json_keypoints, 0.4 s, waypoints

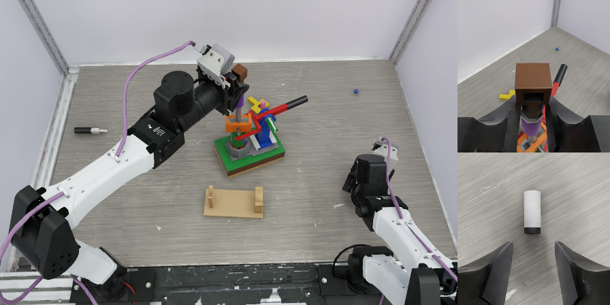R 246 -356 49, 68 -37 -63, -47 -88 1, 45. L 364 -18 341, 71 -71 -4, -71 -71 -1, 25. Camera -182 16 959, 51 -1 -86, -3 -100 -1
{"right": {"points": [164.4, -312.2, 125.0, 261.4, -327.1, 48.6, 230.9, -384.9, 49.1]}, "left": {"points": [278.8, 66.9, 345.6, 347.8, -33.6, 340.5, 379.3, -2.2, 341.1]}}

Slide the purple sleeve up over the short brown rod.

{"right": {"points": [165.1, -311.3, 125.9, 262.5, -325.5, 49.8, 232.0, -383.8, 50.0]}, "left": {"points": [278.3, 67.1, 349.6, 352.4, -28.3, 345.9, 372.8, -8.1, 346.1]}}
